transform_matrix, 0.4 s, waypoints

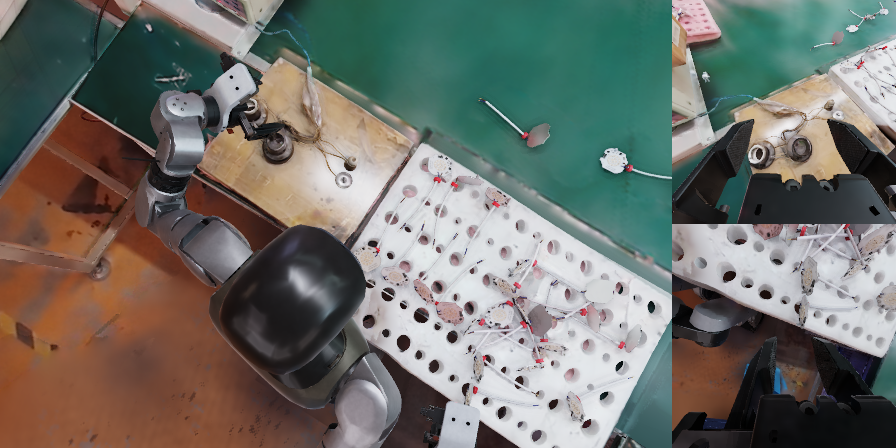R 35 -290 115, 45 4 -89, 45 -87 18, 37. L 231 278 163, 74 -30 -60, -37 -93 2, 82. Camera 41 -37 987, 13 11 -98, 66 -75 0
right matrix: 0.772 0.452 0.447 0.035 0.485 -0.873 0.044 -0.290 0.410 0.183 -0.893 0.115; gripper: 0.037
left matrix: 0.564 -0.369 0.739 0.231 -0.211 -0.929 -0.303 0.278 0.798 0.015 -0.602 0.163; gripper: 0.082

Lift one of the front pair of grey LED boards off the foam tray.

right matrix: 0.837 0.387 0.387 0.073 0.395 -0.917 0.061 -0.307 0.378 0.102 -0.920 0.073; gripper: 0.036
